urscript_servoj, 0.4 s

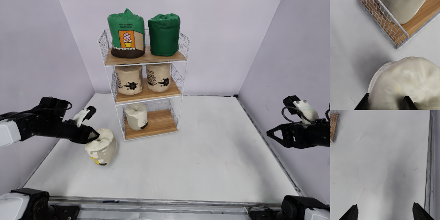R joints -4 40 56 -63 -12 -12, 205 -379 250, 68 15 -72, 22 -98 0, 66. L joints -7 62 40 -35 20 7, 266 312 131, 47 -39 -79, -41 -89 20, 39. Camera -87 6 590, 76 0 -66, 2 -100 2
servoj([-0.0714, 0.7032, 0.9826, -1.0927, -0.2173, -0.2070]) # right
rq_move(77) # right
servoj([-0.1285, 1.0880, 0.7063, -0.6123, 0.3474, 0.1308]) # left
rq_move(151) # left

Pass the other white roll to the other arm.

rq_move(76) # right
servoj([-0.1273, 1.0853, 0.7220, -0.5893, 0.3883, 0.1333]) # left
rq_move(161) # left
